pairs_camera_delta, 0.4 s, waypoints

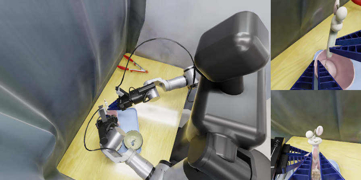R -164 111 946, -93 34 10, -14 -60 79, 17. L -187 162 959, -31 -31 90, 92 -33 20, 9. Camera 997, 0 -51 -86

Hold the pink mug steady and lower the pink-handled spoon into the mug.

R: position x=+0 y=+0 z=+0 grip=+21 | L: position x=+1 y=+1 z=+1 rotation rx=-0.1 ry=+0.2 rz=+0.0 grip=-9
